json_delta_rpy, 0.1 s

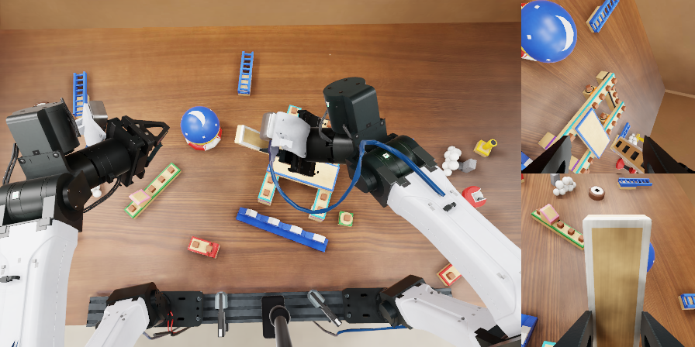R 295 10 232, 29 77 -56, 95 -18 25, 31. L 301 201 251, 62 -53 -58, 40 -43 81, 43. Camera 61 29 780, 30 -1 -95, -2 -100 0

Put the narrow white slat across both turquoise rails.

{"right": {"position": {"x": -0.1, "y": -2.2, "z": -8.5}, "rotation": {"roll": -2.8, "pitch": 2.3, "yaw": -1.3}, "grip": 0.00}, "left": {"position": {"x": -4.0, "y": 12.7, "z": -3.3}, "rotation": {"roll": 4.0, "pitch": -0.3, "yaw": 0.7}}}
